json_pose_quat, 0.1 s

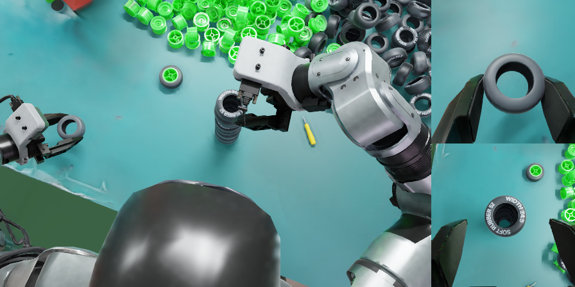R 276 -8 232, 2 62 -78, 100 -9 -4, 71. L 213 304 62, 56 -56 -60, -71 -71 0, 46. Camera 96 2 722, 21 4 -98, 19 -98 0
{"right": {"position": [0.276, -0.008, 0.232], "rotation": [0.237, -0.700, -0.632, -0.231], "gripper": 0.071}, "left": {"position": [0.213, 0.304, 0.062], "rotation": [0.170, 0.827, -0.343, 0.412], "gripper": 0.046}}

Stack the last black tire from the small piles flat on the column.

{"right": {"position": [0.275, -0.012, 0.241], "rotation": [0.248, -0.702, -0.628, -0.226], "gripper": 0.072}, "left": {"position": [0.214, 0.300, 0.075], "rotation": [0.185, 0.816, -0.358, 0.414], "gripper": 0.036}}
